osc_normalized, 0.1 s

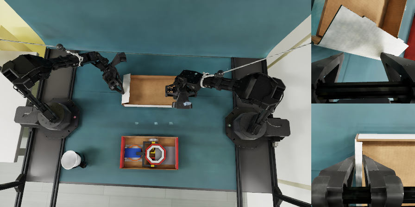R 129 -134 23, -21 -2 -98, -3 100 -1, 8. L 163 162 48, -45 -54 -71, -70 -29 66, 61. Camera -151 -23 1026, 24 1 -97, 5 -100 0

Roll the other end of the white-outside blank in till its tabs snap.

[0.000, 0.000, 0.000, 0.000, 0.000, 0.000, 0.99, -0.003, -0.009, -0.002, 0.034, 0.016, 0.097, -0.69]
